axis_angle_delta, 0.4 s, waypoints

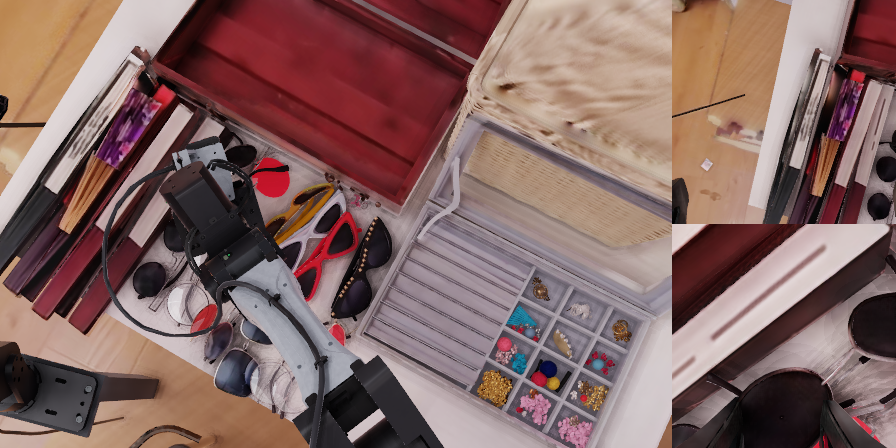R 308 158 28, 37 43 -82, 66 -75 -10, 38. L 272 372 317, 51 5 -86, 10 -100 0, 98. Camera 139 -82 1093, 18 7 -98, 35 -94 0

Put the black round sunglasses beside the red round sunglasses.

right position: 0.0 0.0 0.2; rotation: 0.81 -0.36 -0.46 0.6; gripper: 5.4
left position: 0.0 0.0 0.0
